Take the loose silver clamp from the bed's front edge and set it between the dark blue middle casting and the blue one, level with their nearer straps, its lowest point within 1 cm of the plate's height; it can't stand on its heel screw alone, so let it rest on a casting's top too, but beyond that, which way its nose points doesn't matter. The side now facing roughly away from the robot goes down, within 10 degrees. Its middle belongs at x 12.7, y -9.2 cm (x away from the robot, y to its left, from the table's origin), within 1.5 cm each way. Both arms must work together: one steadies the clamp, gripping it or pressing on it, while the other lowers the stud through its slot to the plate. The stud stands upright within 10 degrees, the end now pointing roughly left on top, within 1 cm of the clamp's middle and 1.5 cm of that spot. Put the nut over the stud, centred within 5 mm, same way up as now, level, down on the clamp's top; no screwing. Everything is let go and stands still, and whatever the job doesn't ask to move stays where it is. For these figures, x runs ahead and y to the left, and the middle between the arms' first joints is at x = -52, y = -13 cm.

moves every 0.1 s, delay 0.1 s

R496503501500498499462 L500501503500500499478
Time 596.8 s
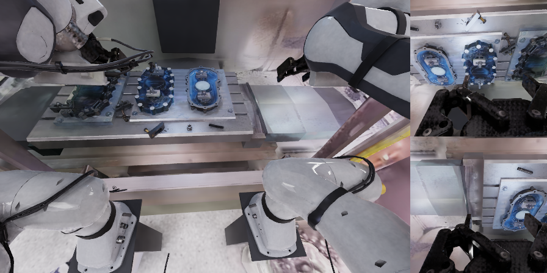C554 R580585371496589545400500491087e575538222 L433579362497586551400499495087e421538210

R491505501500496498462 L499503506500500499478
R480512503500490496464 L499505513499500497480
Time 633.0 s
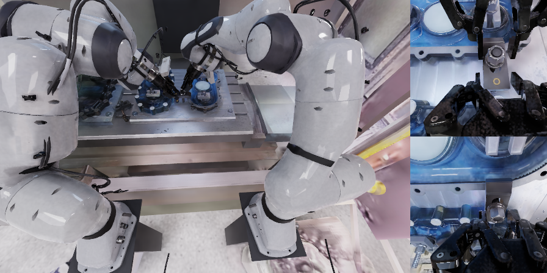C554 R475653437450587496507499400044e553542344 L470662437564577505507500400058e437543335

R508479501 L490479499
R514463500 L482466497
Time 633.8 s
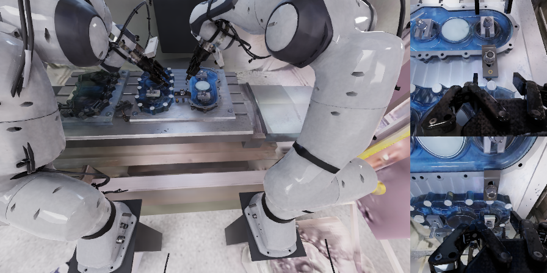C554 R484629438450587496508499400048e559532336 L459639436564577505507500400062e431533327

hold
R500498500
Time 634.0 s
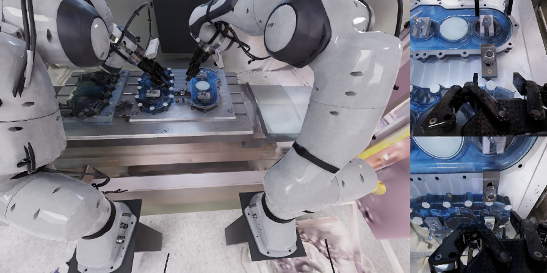C554 R484631438450587495507499400048e559533336 L459640436564577505507500400062e431533328

hold
hold
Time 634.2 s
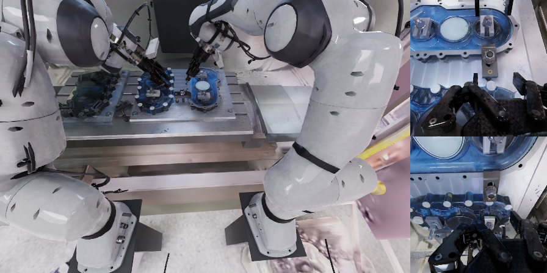C554 R484630438450587496507499400048e559532336 L459640436564577505507500400062e431533328

hold
hold
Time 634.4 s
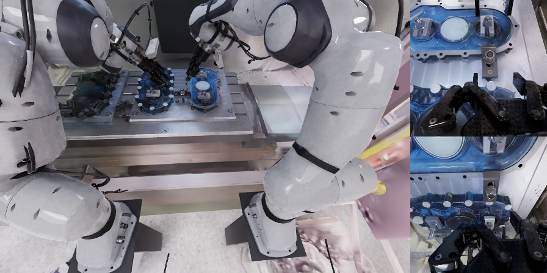C554 R484630438450587496507499400048e559532336 L459640436564577505507500400062e431533328

hold
hold
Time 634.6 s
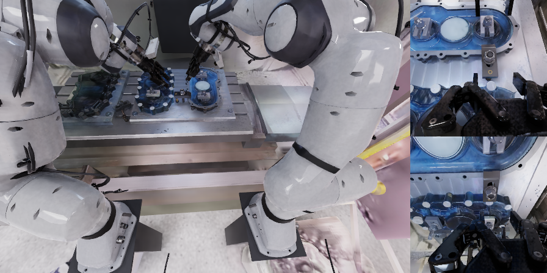C554 R484630438450587496508499400048e559532336 L459640436564577505507500400062e431533328

hold
hold
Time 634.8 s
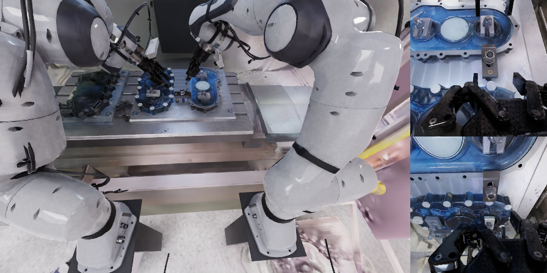C554 R484630438450587496508499400048e559532336 L459640436564577505507500400062e431533327

hold
hold
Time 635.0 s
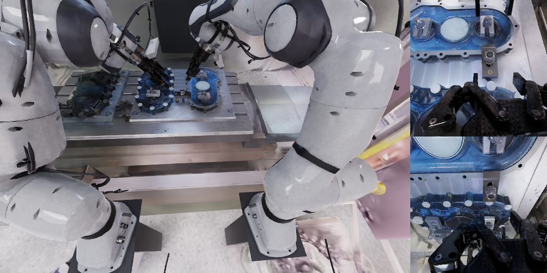C554 R484630438450587496508499400048e559532336 L459640436564577505507500400062e431533327

hold
hold
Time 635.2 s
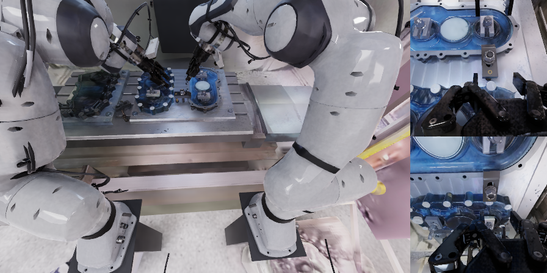C554 R484630438450587496507499400048e559532336 L459640436564577505507500400062e431533327

hold
hold
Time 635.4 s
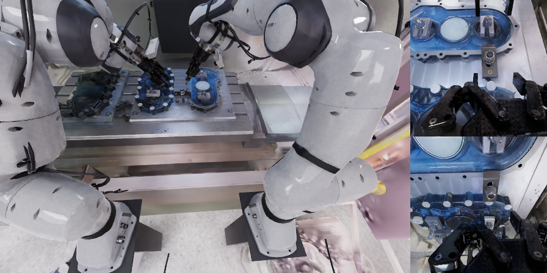C554 R484630438450587496507499400048e559532336 L459640436564577505507500400062e431533327

done
